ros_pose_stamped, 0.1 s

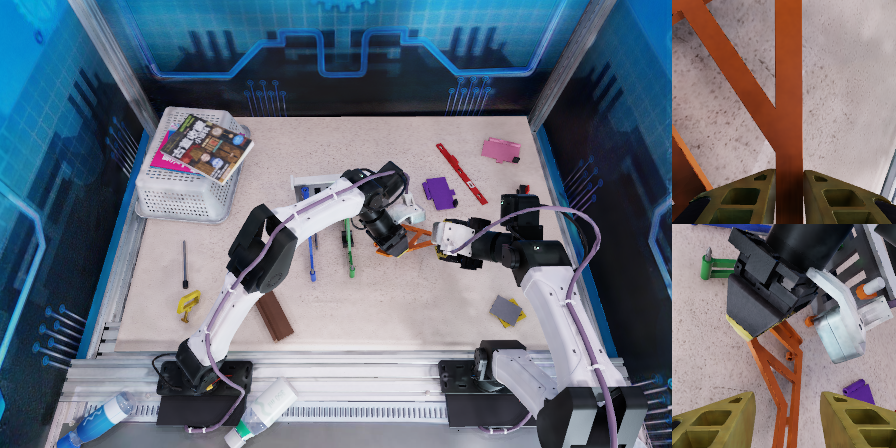R 247 -205 194, 47 60 -65, 87 -17 47, 31. L 277 -128 83, -26 -50 -83, -79 -39 48, 13. Camera -151 12 970, 49 1 -87, 0 -100 -1
right_pose: {position: {x: 0.2470, y: -0.2046, z: 0.1944}, orientation: {x: -0.641, y: -0.643, z: -0.416, w: 0.049}}
right_gripper: {position: 0.0314}
left_pose: {position: {x: 0.2773, y: -0.1284, z: 0.0828}, orientation: {x: 0.833, y: -0.469, z: 0.010, w: 0.294}}
left_gripper: {position: 0.0127}

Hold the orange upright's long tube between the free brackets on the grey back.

right_pose: {position: {x: 0.2474, y: -0.2024, z: 0.1618}, orientation: {x: -0.530, y: -0.705, z: -0.452, w: -0.132}}
right_gripper: {position: 0.0319}
left_pose: {position: {x: 0.2720, y: -0.1145, z: 0.1127}, orientation: {x: 0.854, y: -0.413, z: -0.023, w: 0.316}}
left_gripper: {position: 0.0000}
